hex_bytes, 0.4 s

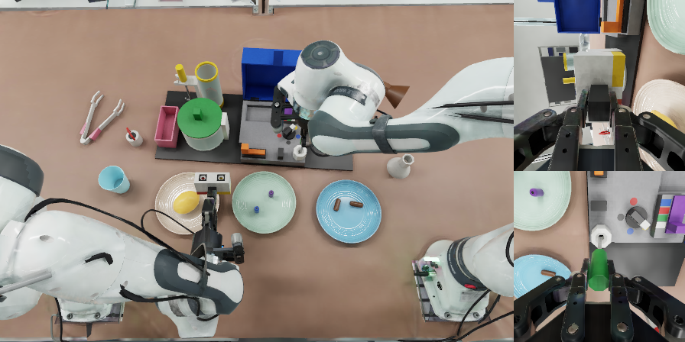R 129 847 413, 6 100 1, 7 -1 100, 22. L -134 885 247, 1 26 97, 0 97 -26, 22. Camera 1034, -1 94 34, 100 1 0

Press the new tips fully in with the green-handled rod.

8108018F2800800800FF0800800800800800800FF4
